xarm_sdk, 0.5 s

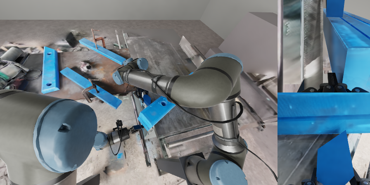R 508 -180 27, -60 -37 -71, -52 85 0, 51. L 302 -123 12, 20 -98 4, 1 4 100, 0. Camera 149 9 705, 52 -18 -84, -19 -98 9
right.set_servo_cartesian([508.5, -179.6, 26.6, -179.9, -44.9, -148.7])
right.set_gripper_position(496)
left.set_servo_cartesian([301.7, -123.4, 11.8, 87.6, 0.9, 11.7])
left.set_gripper_position(0)

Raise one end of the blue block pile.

right.set_servo_cartesian([507.2, -180.2, 24.5, -179.9, -45.1, -148.7])
right.set_gripper_position(99)
left.set_servo_cartesian([303.8, -125.3, 33.6, 87.0, 0.1, 11.7])
